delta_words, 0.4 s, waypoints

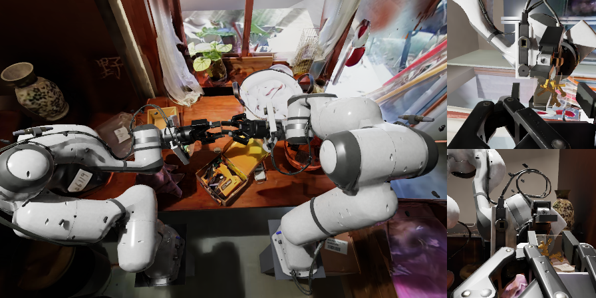R 2 760 534, -99 -15 -5, -5 0 100, 36. L -10 771 533, 98 -22 5, 22 98 1, 70. Camera 1105, 0 87 50, 100 0 0

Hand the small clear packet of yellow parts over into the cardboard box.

R down 1 away 1 tipaway 0 close 36 L down 1 near 1 tipaway 0 close 53
